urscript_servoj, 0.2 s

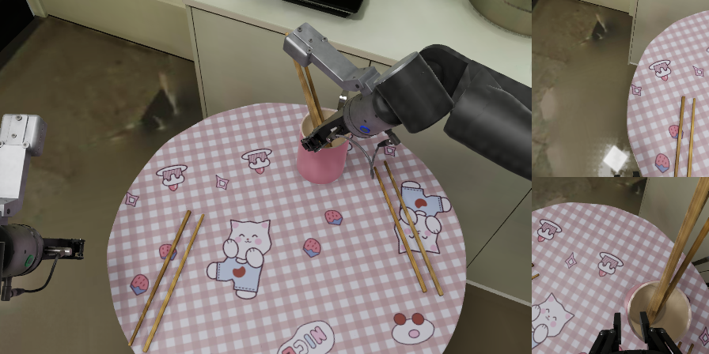R joints 71 36 -76 -76 88 57 -17, 595 -117 133, 44 25 -86, 49 -87 0, 22. L joints -88 65 101 -102 -116 47 31, 490 271 132, 40 -12 -91, -27 -96 0, 14. Camera 122 73 823, 51 -12 -85, -23 -97 0
servoj([1.2408, 0.6257, -1.3235, -1.3323, 1.5402, 0.9988, -0.2951]) # right
rq_move(177) # right
servoj([-1.5304, 1.1337, 1.7571, -1.7785, -2.0206, 0.8121, 0.5483]) # left
rq_move(203) # left

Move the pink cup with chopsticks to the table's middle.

servoj([1.2301, 0.6087, -1.3390, -1.3073, 1.5206, 0.9794, -0.2775]) # right
rq_move(173) # right
rq_move(202) # left
